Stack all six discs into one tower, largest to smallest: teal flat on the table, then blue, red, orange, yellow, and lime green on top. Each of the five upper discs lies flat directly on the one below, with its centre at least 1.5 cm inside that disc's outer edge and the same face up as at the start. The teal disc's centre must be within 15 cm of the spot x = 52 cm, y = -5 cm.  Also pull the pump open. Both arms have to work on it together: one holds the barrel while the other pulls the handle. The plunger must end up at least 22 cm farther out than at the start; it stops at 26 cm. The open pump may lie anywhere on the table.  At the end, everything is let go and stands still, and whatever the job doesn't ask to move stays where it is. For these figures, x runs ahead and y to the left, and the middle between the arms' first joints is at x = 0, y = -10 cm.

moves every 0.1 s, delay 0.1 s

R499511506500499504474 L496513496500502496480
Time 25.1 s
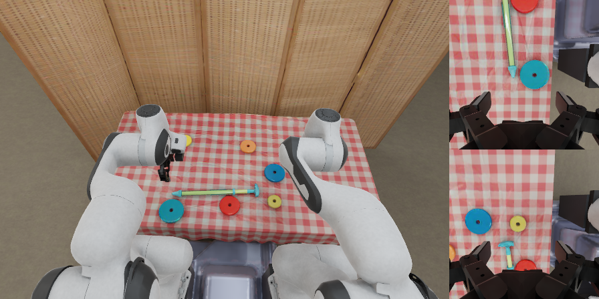C556 R574723371500600499495499400084e569639254 L449726375503600497496498400085e442639259

R498522513500498507474 L493525492499504491480
R497538522500497512477 L488543487499506485483
R495544527500496515487 L486550485499508482493
R495548530501496518500 L484557484499509480500
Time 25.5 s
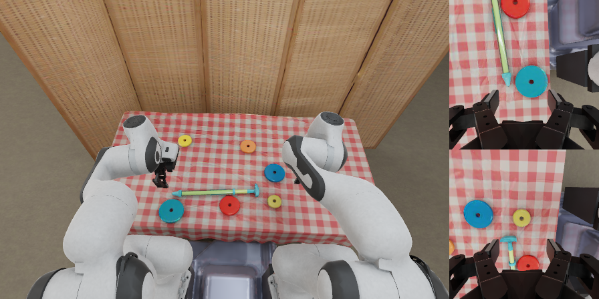C556 R572739379481598499500499400058e573634270 L443744368525597493484497401065e438637265

R495550532501496518500 L483558485499509480500
R495550533500496518500 L483557485498509480500
R494549533500495517500 L484556485498510480500
R495548534501495518500 L483554487499509481500
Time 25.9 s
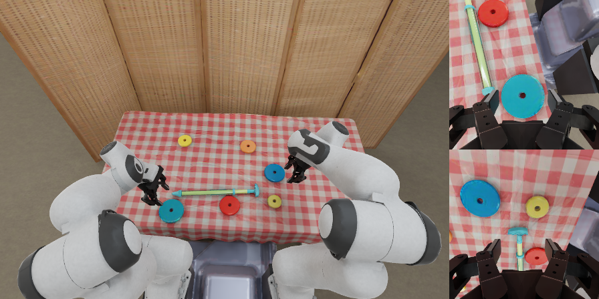C556 R570760392457590497507500400059e575634300 L436769360551585485470500405065e434634290

R495549533501496518500 L483553489499508482500
R495547531500496518500 L487543491499507485500
R495545531501496517500 L489534494499506488500
R496534526501497513500 L495515500500502494500
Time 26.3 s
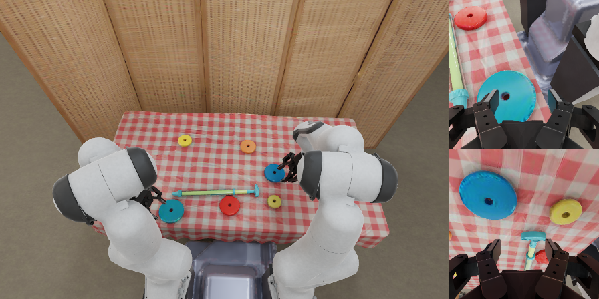C556 R568780403437577495512503401059e573643329 L431785356564573477462504408065e436636319

R498526520501498510500 L498502502
R498510510500498505500 L501495502
R500501504
R500498500 L499502499
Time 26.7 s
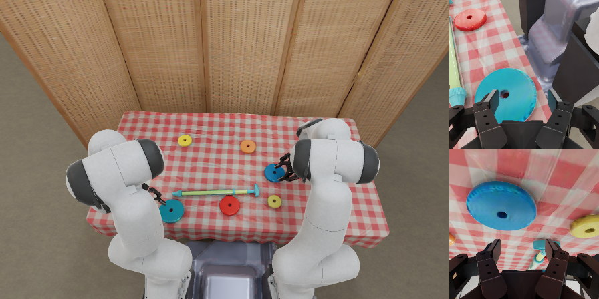C556 R568785407432573494513505401059e574650340 L431785356565573478462506408065e437638326

hold
hold
hold
hold
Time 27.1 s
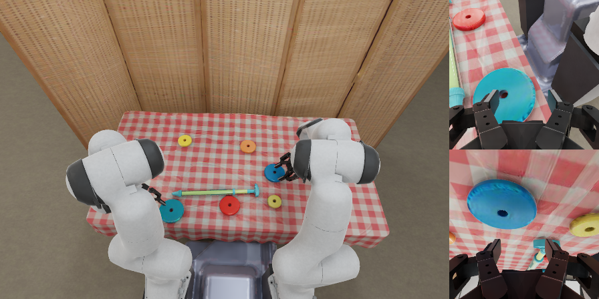C556 R568785407432573494513505401059e574650340 L431785356565573478462505408065e437638326

hold
hold
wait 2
L508505497
L516510494
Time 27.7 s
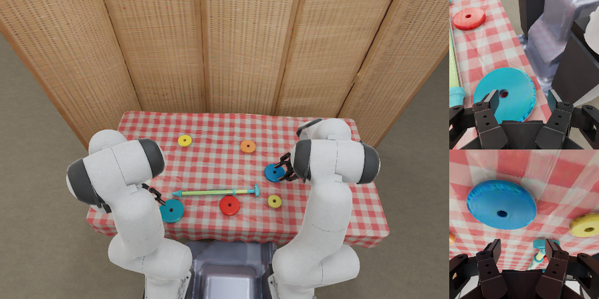C556 R568785407432573494514504401059e574650340 L432785356565573478462506408065e438638327

L519516492
L516519493
L508518497
L503517499
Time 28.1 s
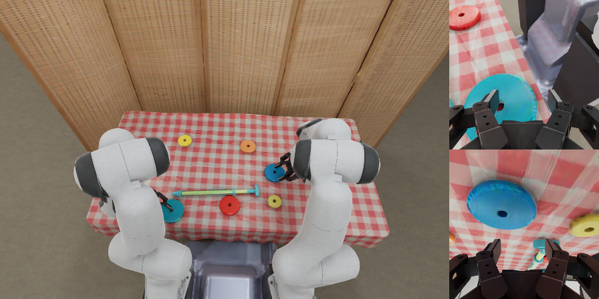C556 R568785407432573494514504401059e574650340 L439793353564573477462505408065e440641332

L500513501
L499511501
L500506500
L500502500
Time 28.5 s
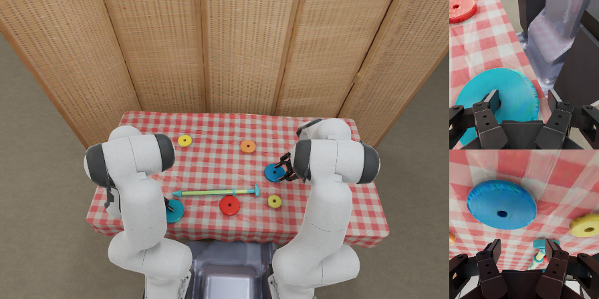C556 R568785407432573494514504401059e574650340 L438797354565573478462506408065e442644338

L500500500500501500471
L500499501500501500471
L500499501499500500474
L500500499499500501483
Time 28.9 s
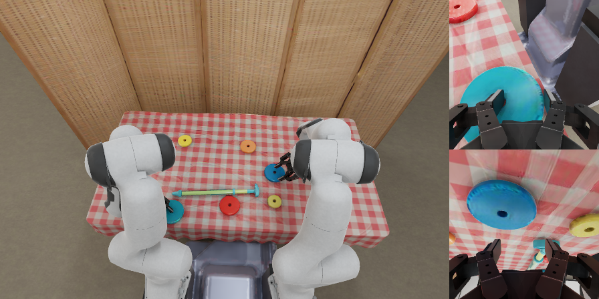C556 R568785407432573494514504401059e574650340 L439797354565573478462506408053e442643337

L500491499499500501483
L500482499499500501483
L500475499
L500476497500500499486
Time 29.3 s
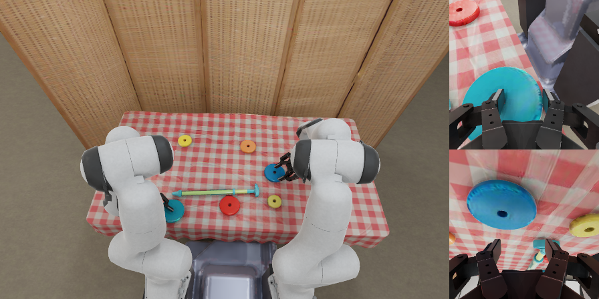C556 R568785407432573494514504401059e574650340 L438791355564573478462505408050e441641332

L500486498500500499486
L501495499500500500486
hold
hold
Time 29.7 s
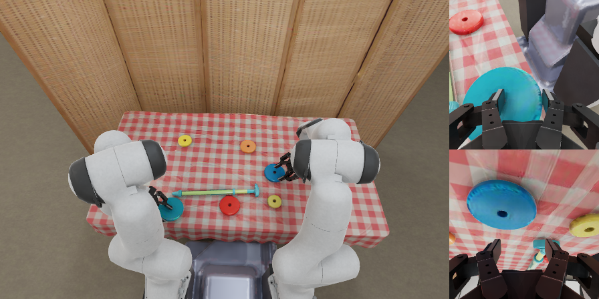C556 R568785407432573494514504401059e574650340 L439788354564573477461505408049e439638326

hold
hold
R500510500 L507492508
R500521500 L515485516
R499526500 L530486531
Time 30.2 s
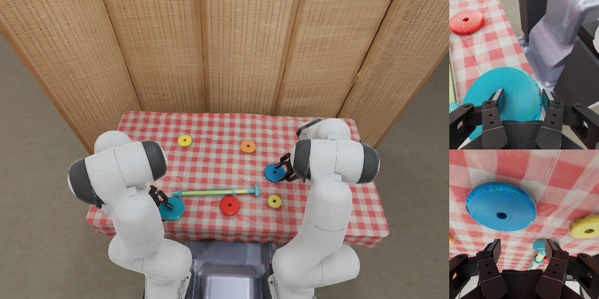C556 R568790407432573493514504401059e574652343 L443784359565573478462506408049e441637325

R499523501 L539493539
R499515502 L545500545
R500512502 L545501547
R500507501 L542500547
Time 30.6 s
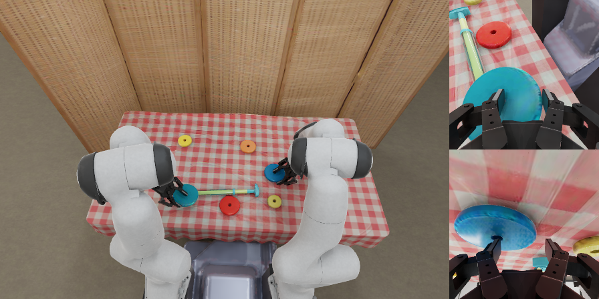C556 R568797407432573494514504401059e574656347 L462783377564573478461505408049e447639329

L542500546
R500500501501501500471 L543501546
R500500502501501500471 L544501546
R500500501500500500474 L543504546
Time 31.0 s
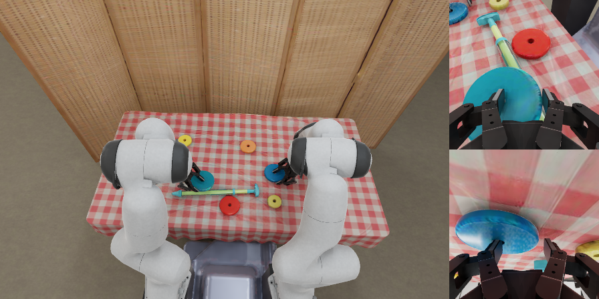C556 R568797408432573495513505401047e574656347 L478784394564573478461505408049e455644336

R500501499500499500483 L543507546
R500492499500500500484 L536515540
R500483499499500500484 L531519534
R500475499 L518521521
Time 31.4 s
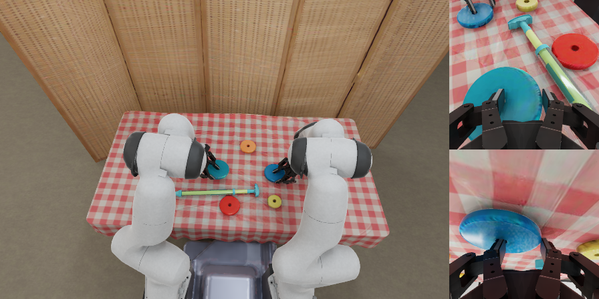C556 R568794408432573495513505401046e574655346 L495789410564573477461505408049e462652346

R500474499 L510520512
R500487498 L502516504
R499497498 L500513502
R499501498 L500509501
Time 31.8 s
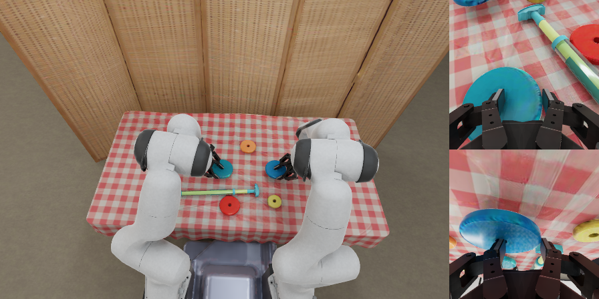C556 R568788408432573494513504401046e574651342 L497795413565573477461506408049e465657351

L500508501
L500508499499499501514
L500508497499499501511
L500508497499500502511
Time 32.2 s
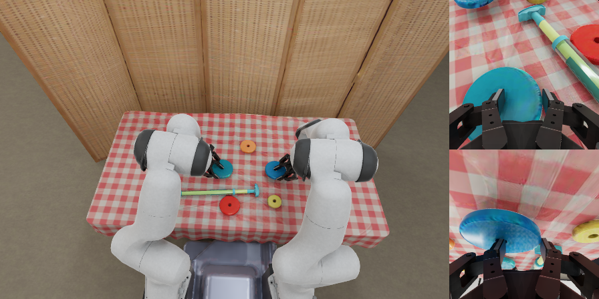C556 R568788408432573494513504401046e574652342 L497796412565573477462505408057e465657351

L500504498
L499501500
hold
hold
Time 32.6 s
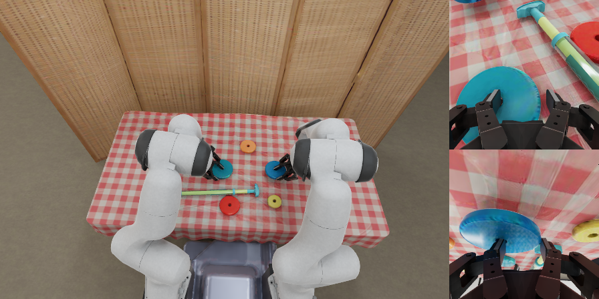C556 R568788408432573494513504401046e573651342 L497797412564573477462505408060e465657351

hold
R488498501 L499491499
R475497502 L499482499
R456495503 L494478506501498501525
R447494504 L488481512500497501525
R441495504 L475492525500496504521
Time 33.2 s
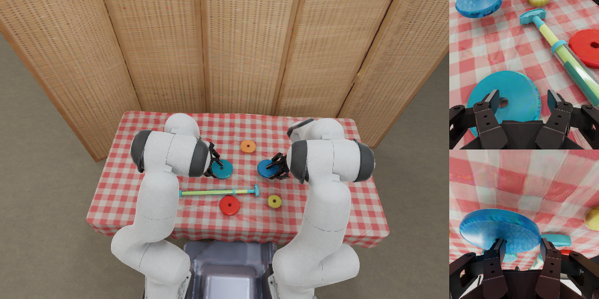C556 R551785409431573494514505401046e569650340 L495790414563574479464505407073e463655349

R442497504 L466497536500494505512
R442501504 L459499545500493507500
R442503505 L458499544499493507500
R441504506 L459498546500492507500
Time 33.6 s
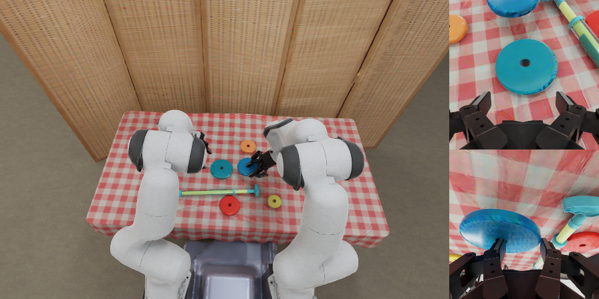C556 R523785411432573494514505401046e560649339 L476789434556582487475501403085e460659354

R441505507 L459497546500492507500
R448505506 L458499545500492507500
R455505506 L459498546500493507500
R473510504 L460498544500493506500
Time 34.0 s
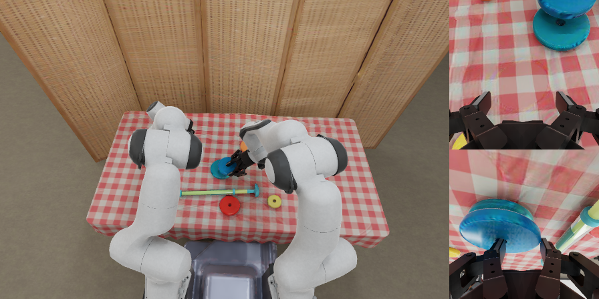C556 R502787413432573494514505401046e554652341 L458788454548587494488501401085e456668361

R485516504 L461499542499493506500
R496517503 L469499534499494505500
R498514503 L477499528500496504500
R499506502 L491498513
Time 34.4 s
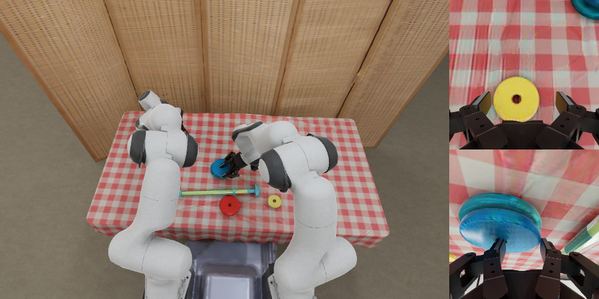C556 R499792413432573494513504401046e552655343 L446788466542591498495500400085e453674366

R500502501 L498499504
R500502499501500500514 L502499499
R499502497501500500509
R499502497500500500509
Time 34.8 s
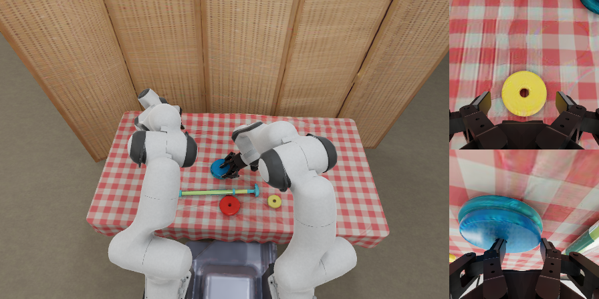C556 R499793413432573495513505401053e552656344 L446788467542591498495500400085e452676367

hold
hold
hold
hold
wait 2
